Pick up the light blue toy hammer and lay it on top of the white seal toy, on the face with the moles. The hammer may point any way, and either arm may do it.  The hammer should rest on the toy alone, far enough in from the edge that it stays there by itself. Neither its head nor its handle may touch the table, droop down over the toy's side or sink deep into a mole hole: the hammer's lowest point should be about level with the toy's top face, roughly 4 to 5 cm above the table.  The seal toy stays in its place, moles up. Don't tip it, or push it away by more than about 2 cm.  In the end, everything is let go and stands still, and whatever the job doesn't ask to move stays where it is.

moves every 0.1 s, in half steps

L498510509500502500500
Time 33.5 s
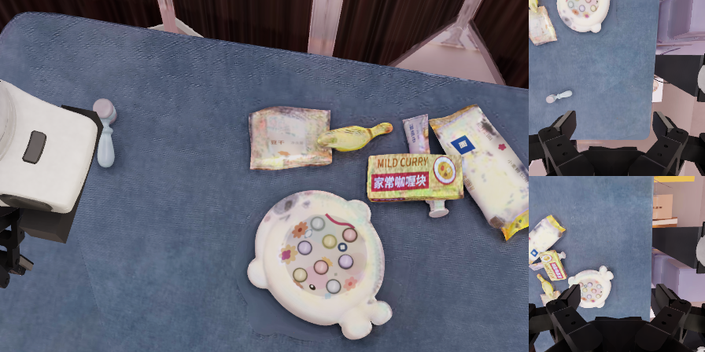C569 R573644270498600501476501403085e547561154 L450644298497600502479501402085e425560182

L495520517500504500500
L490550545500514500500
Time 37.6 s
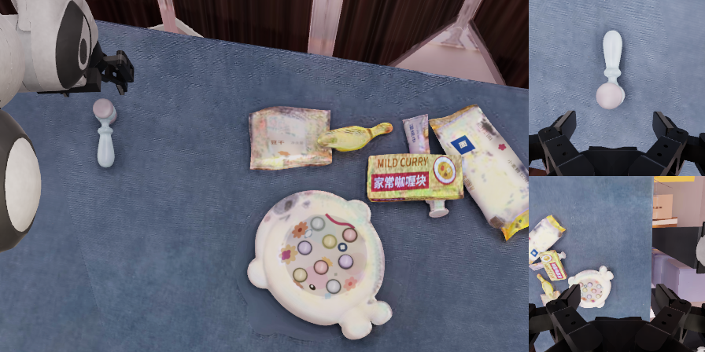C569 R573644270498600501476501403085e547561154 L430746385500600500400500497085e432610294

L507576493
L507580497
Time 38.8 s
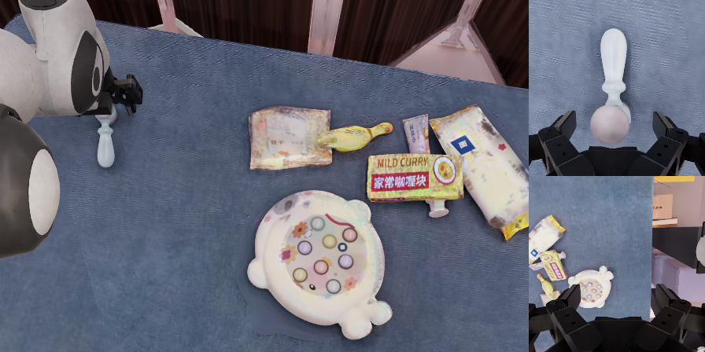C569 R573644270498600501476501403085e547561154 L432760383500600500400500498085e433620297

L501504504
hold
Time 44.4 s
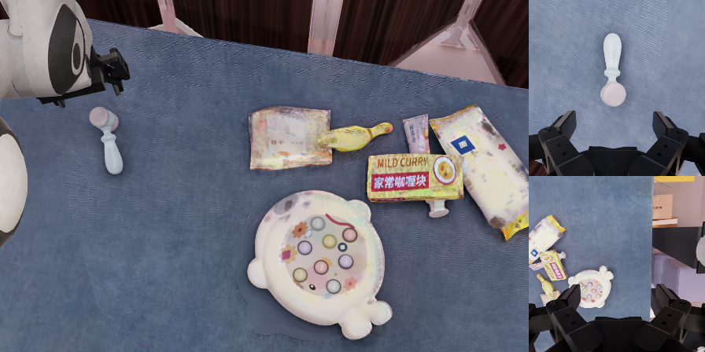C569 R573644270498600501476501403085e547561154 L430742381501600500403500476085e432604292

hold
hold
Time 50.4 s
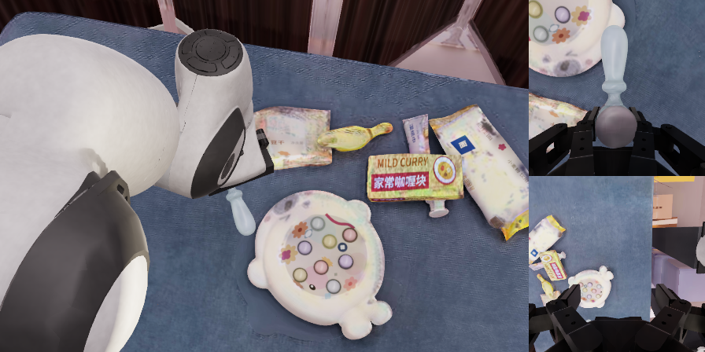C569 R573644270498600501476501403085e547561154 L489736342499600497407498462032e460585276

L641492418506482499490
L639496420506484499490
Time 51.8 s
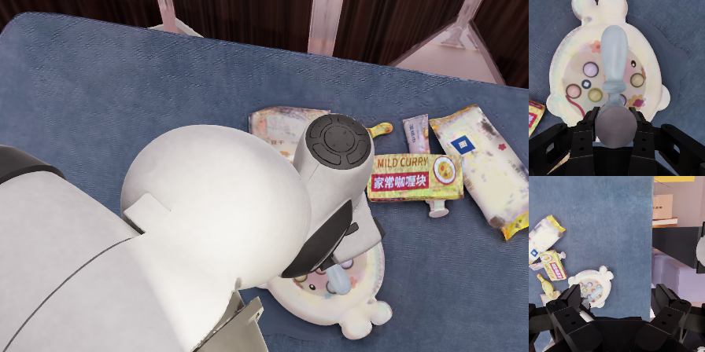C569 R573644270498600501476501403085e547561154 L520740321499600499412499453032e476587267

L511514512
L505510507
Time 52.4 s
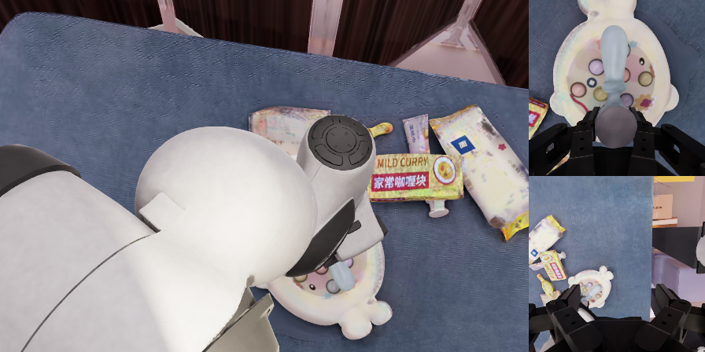C569 R573644270498600501476501403085e547561154 L521742323500600500412500452032e478589268

L497494496
L497494496
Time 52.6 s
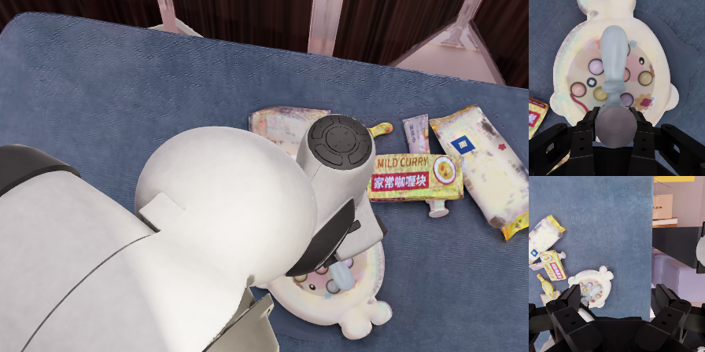C569 R573644270498600501476501403085e547561154 L521742323500600500412500453032e478589268

L497494496
L497494496
L497494496
L497494496
L499500504
L498508511
L499520516
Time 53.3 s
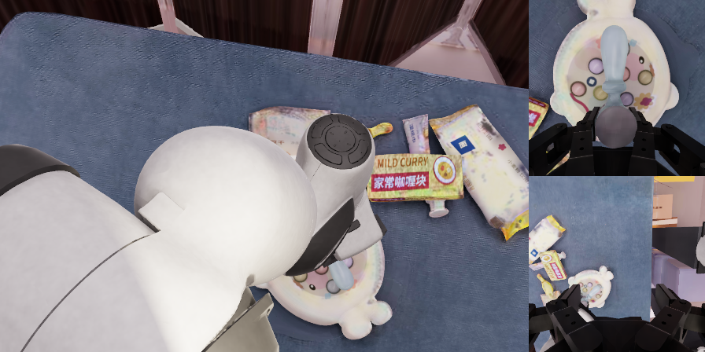C569 R573644270498600501476501403085e547561154 L521742323500600501412500453032e477589268

L502532520
L504538520
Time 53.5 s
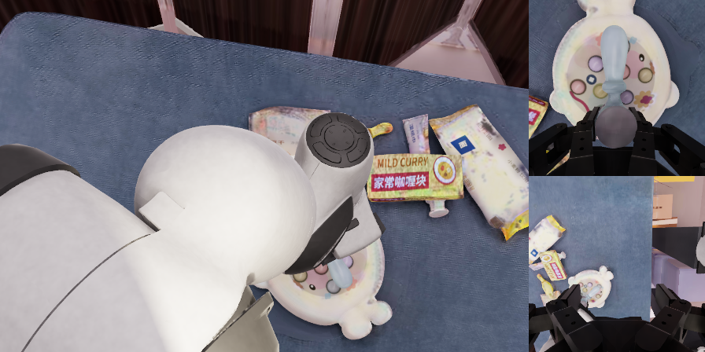C569 R573644270498600501476501403085e547561154 L520742324500600501412500453032e478590268

L505544517
L505544513
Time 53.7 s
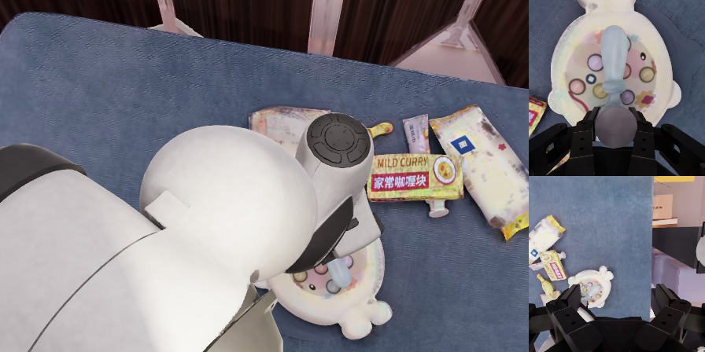C569 R573644270498600501476501403085e547561154 L520744324499600501412500453032e478591269

L504542511
L506534511
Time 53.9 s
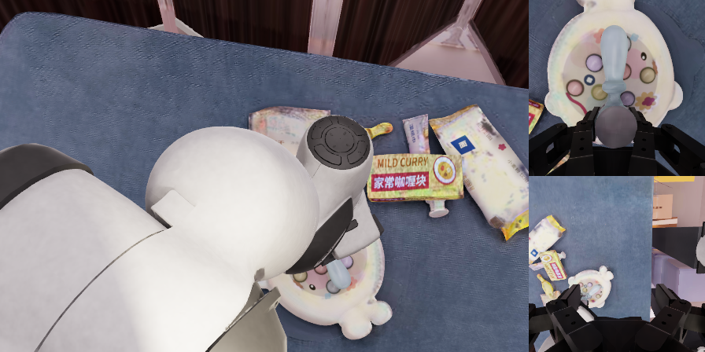C569 R573644270498600501476501403085e547561154 L520746324499600500412499453032e479593270

L507526513
L507520513
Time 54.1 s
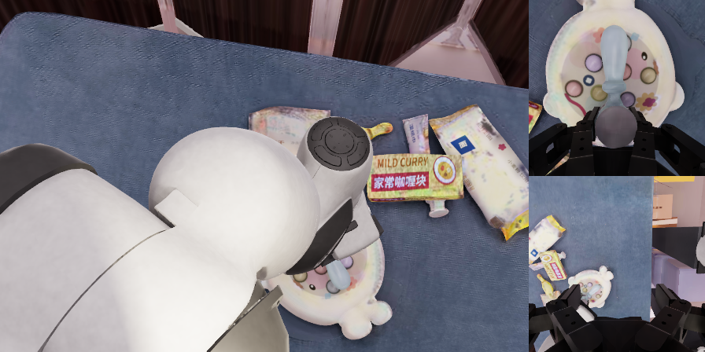C569 R573644270498600501476501403085e547561154 L520746325499600500412499453032e479593270

L506518511
L504516511
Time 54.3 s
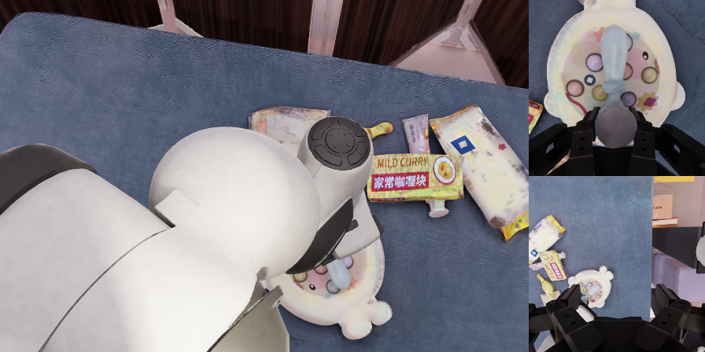C569 R573644270498600501476501403085e547561154 L520746325499600500412499453032e479594270

L504516509
L503516507
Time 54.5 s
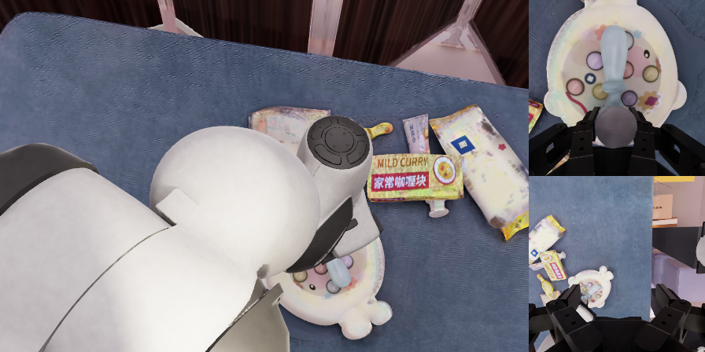C569 R573644270498600501476501403085e547561154 L520747326499600501412499453032e479594270

L505514505
L506508501
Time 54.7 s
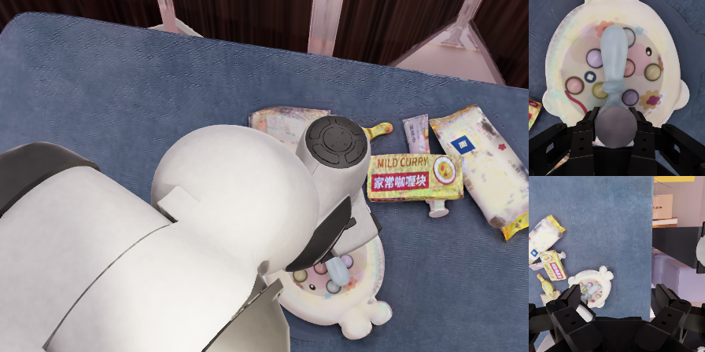C569 R573644270498600501476501403085e547561154 L520749326499600501412500453032e479595271

L506502499
L504498499
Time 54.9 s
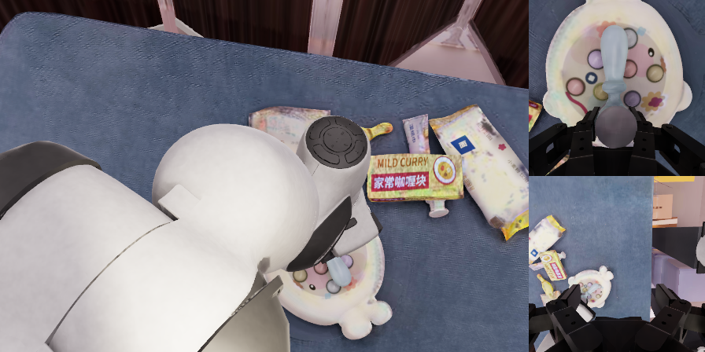C569 R573644270498600501476501403085e547561154 L521749326500600500412500453032e479596272

L502496498
L500496498
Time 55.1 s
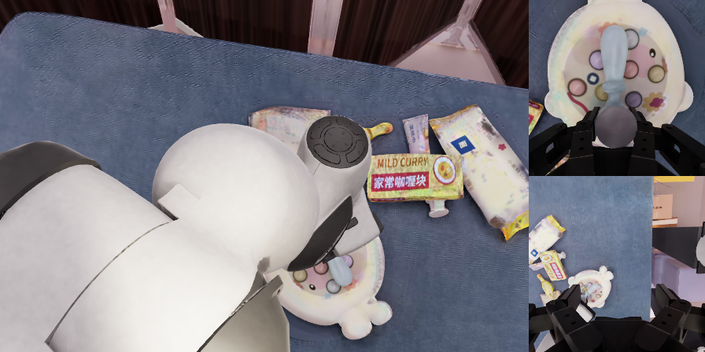C569 R573644270498600501476501403085e547561154 L521749326500600500412500453032e479596272

L498496498
L498496498
L498496498
L498496498
L498496498
L498496498
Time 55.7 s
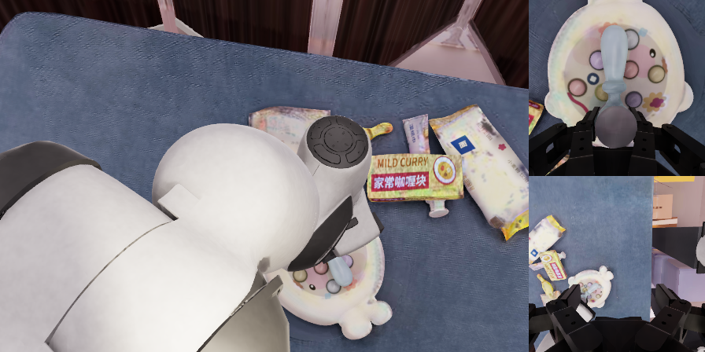C569 R573644270498600501476501403085e547561154 L521749326500600500412500453032e479596272

L498496498500500500540
L498496498500500500540
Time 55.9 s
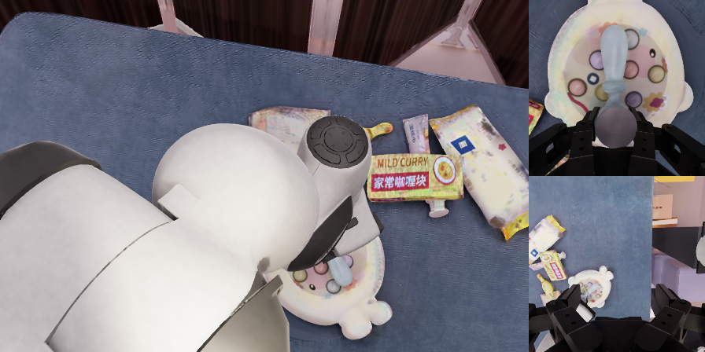C569 R573644270498600501476501403085e547561154 L521749326500600500412500453037e479596272

L498482498500500500540
L498470498500500500540
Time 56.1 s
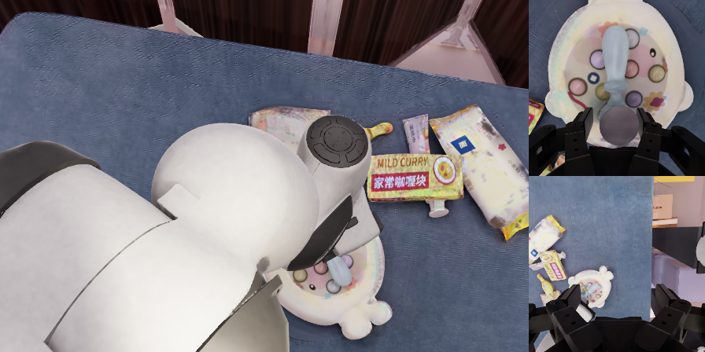C569 R573644270498600501476501403085e547561154 L521748327500600501412500453053e479596272

L497432496498500500536
L495400493498500502528
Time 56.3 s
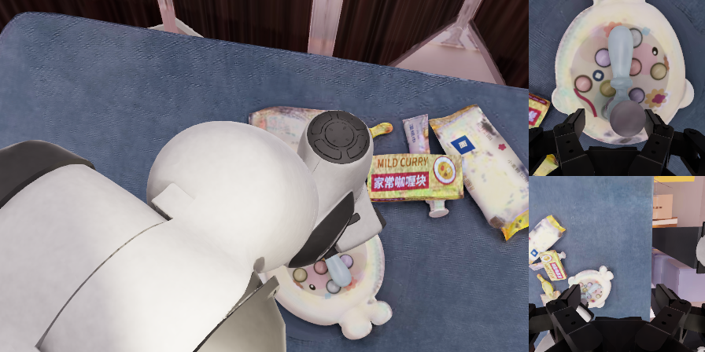C569 R573644270498600501476501403085e547561154 L522745327501600501412501453070e478593271

L490380490496500503519
L487372486496500503511
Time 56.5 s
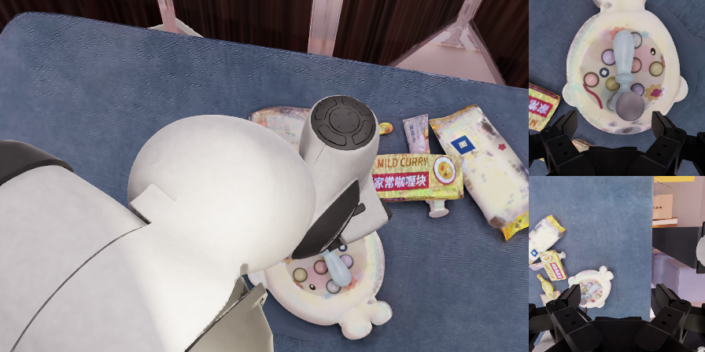C569 R573644270498600501476501403085e547561154 L523739328501600501412502453082e477590269

L483396485
L480424481
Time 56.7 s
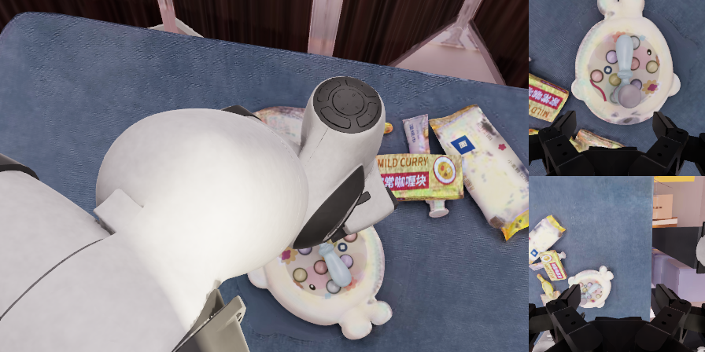C569 R573644270498600501476501403085e547561154 L523728328502600501412502453085e473583265

L480460481
L482484483
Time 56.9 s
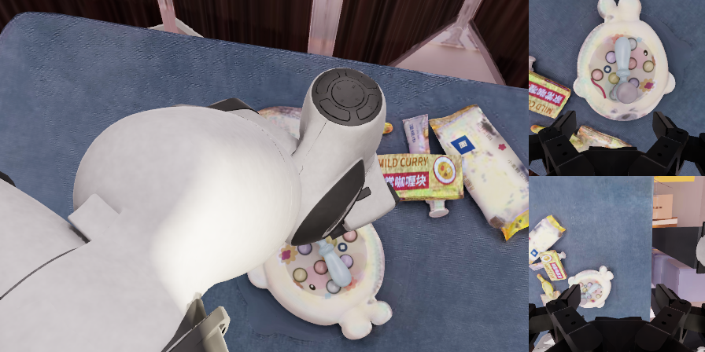C569 R573644270498600501476501403085e547561154 L523725328502600501412502453085e472580264

L485498485
L487502486
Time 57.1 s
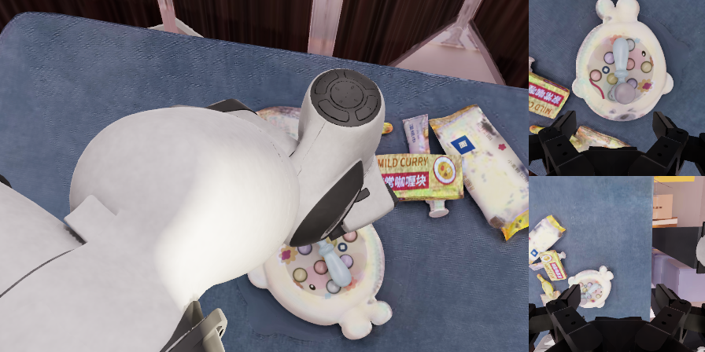C569 R573644270498600501476501403085e547561154 L522725327502600501412502453085e472580263

L490500490
L490500492
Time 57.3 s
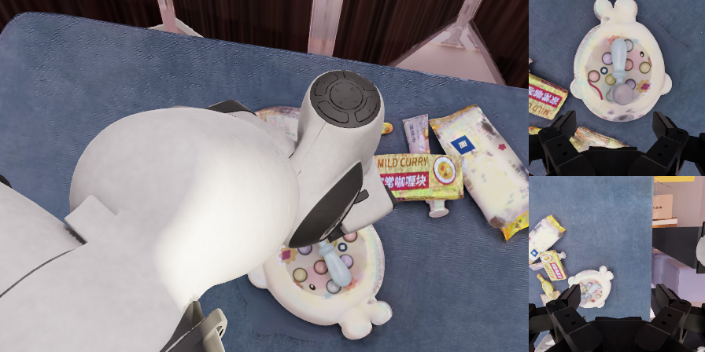C569 R573644270498600501476501403085e547561154 L522725327501600500412501453085e472580263

L493498493
L495496495
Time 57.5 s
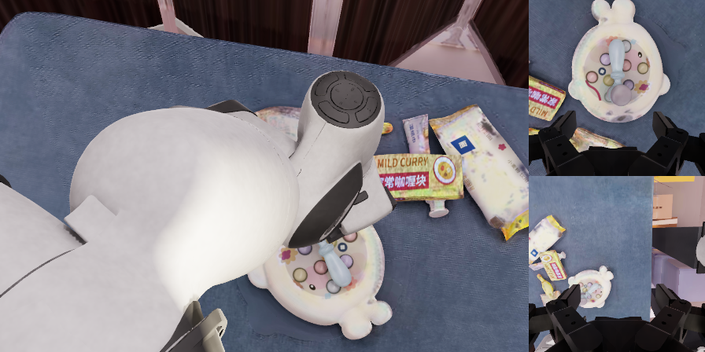C569 R573644270498600501476501403085e547561154 L521725326500600500411500454085e471580263

L498496498
L498496500
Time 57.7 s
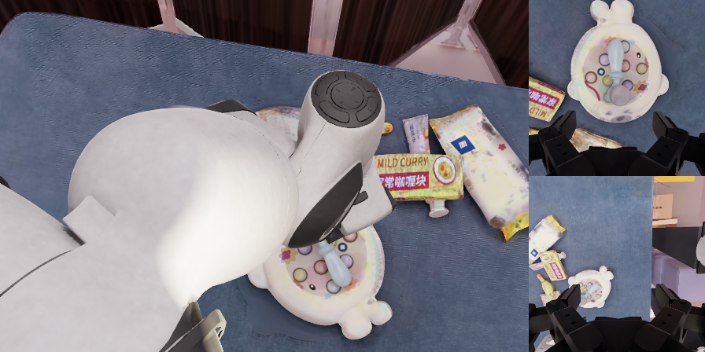C569 R573644270498600501476501403085e547561154 L521725326500600499411500454085e471579263

hold
hold
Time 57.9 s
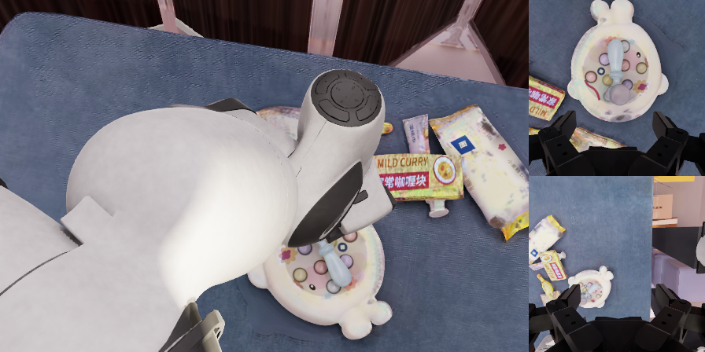C569 R573644270498600501476501403085e547561154 L521725326500600500412500453085e471579263

hold
hold
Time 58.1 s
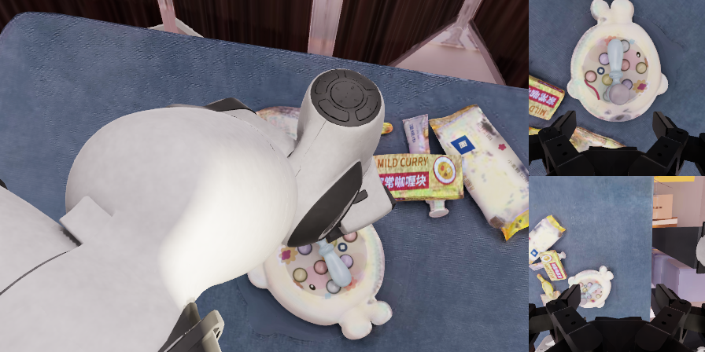C569 R573644270498600501476501403085e547561154 L521725326500600500412500453085e471579263

hold
hold
